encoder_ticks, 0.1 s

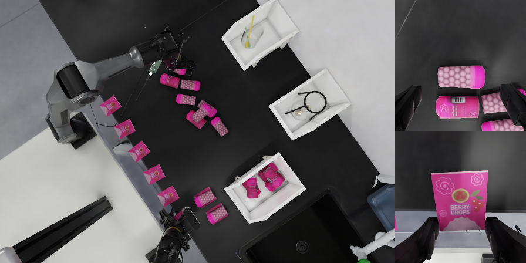R joints 37 75 -21 1 43 36, 111 -210 5, -1 -1 -100, 3 -100 1, 53. L joints -5 124 -99 5 66 -43, 447 276 61, 9 8 -99, 59 -81 -1, 91. Camera 336 -26 935, 4 6 -100, 82 -57 0
2474,2904,1805,2061,2536,2460,53,1994,3455,924,2101,2801,1563,91

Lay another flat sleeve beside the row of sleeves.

2471,2875,1781,2061,2587,2459,48,1994,3455,924,2101,2801,1563,93
